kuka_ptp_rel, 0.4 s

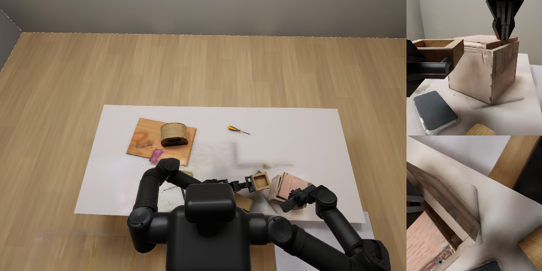R joints 81 -61 -45 -119 36 -17 55, 146 -471 159, 0 0 -100, 88 47 0, 6. L joints 122 172 53 -94 -27 29 14, 232 -238 139, 21 -92 -34, -8 33 -94, 14. Camera 6 3 1375, 40 2 -92, 1 -100 -2

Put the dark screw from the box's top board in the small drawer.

R: PTP_REL {A1 0.16, A2 0.43, A3 -0.54, A4 -0.06, A5 -0.15, A6 -0.37, A7 0.29}
R: GRIP(0.0)
L: GRIP(0.0)
